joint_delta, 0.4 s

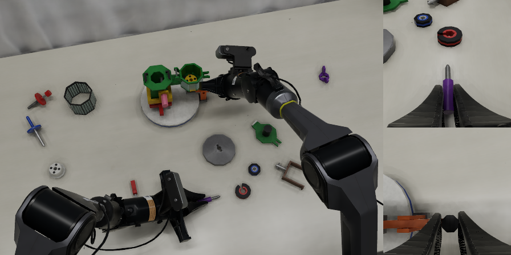R joints 12 127 -90 6 26 14, 520 -143 63, 51 19 -84, 0 -98 -22, 15. L joints -36 126 -42 49 -54 -9, 249 -44 16, 16 -85 -50, -98 -18 0, 10. Camera -6 9 986, 42 -5 -91, -13 -99 0

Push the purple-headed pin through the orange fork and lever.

R500500500500500500485 L498458496496528453490
